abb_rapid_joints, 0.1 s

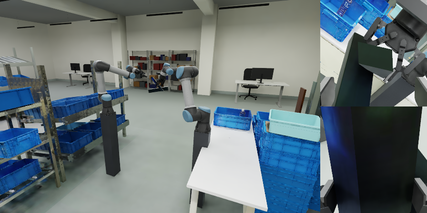R joints -135 -65 68 -109 -75 -27, 380 58 479, 1 37 -93, 96 -26 -10, 63. L joints -210 -92 113 -167 -145 -9, 419 277 600, 0 -95 -33, -78 -20 59, 69. Camera -1595 -878 863, 87 41 -29, 42 -91 0
T_ROB_R: MoveAbsJ [-134.9,-64.9,67.7,-108.8,-75.2,-26.5], vmax, fine, tool0;
T_ROB_R: g_MoveTo 62.8;
T_ROB_L: MoveAbsJ [-210.2,-91.9,113.2,-166.9,-144.6,-9.4], vmax, fine, tool0;
T_ROB_L: g_MoveTo 69.4;

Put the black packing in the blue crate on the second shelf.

T_ROB_R: MoveAbsJ [-134.4,-64.3,66.9,-108.7,-75.2,-26.4], vmax, fine, tool0;
T_ROB_R: g_MoveTo 45.4;
T_ROB_L: MoveAbsJ [-210.4,-92.1,113.1,-166.8,-144.4,-9.6], vmax, fine, tool0;
T_ROB_L: g_MoveTo 69.1;
